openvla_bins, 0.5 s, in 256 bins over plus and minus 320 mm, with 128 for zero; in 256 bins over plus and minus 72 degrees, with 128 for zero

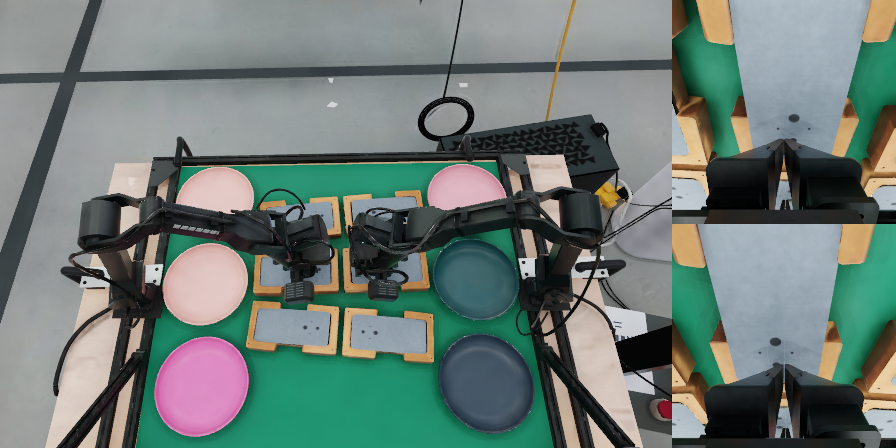R 73 102 992, -36 40 84, 2 91 -42, 0. L -52 107 991, 40 39 83, -2 -90 44, 0. Camera 989, -2 -42 -91

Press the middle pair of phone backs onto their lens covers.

128 126 131 128 128 128 0 128 127 131 128 128 127 0
